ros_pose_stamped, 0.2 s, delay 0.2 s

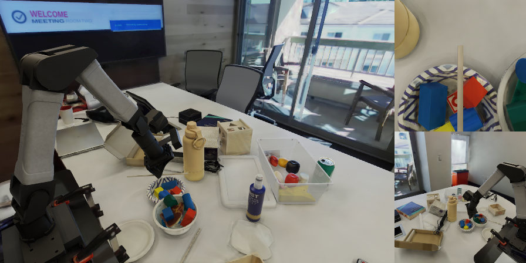R 359 56 126, 40 -15 -91, -48 -87 -6, 3. Camera 55 -509 633, 58 67 -46, 75 -66 -1
pose: {position: {x: 0.3587, y: 0.0562, z: 0.1262}, orientation: {x: 0.943, y: -0.250, z: 0.217, w: 0.023}}
gripper: {position: 0.0027}

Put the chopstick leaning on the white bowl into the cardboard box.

pose: {position: {x: 0.3769, y: 0.1157, z: 0.1394}, orientation: {x: 0.951, y: -0.163, z: 0.262, w: 0.002}}
gripper: {position: 0.0000}
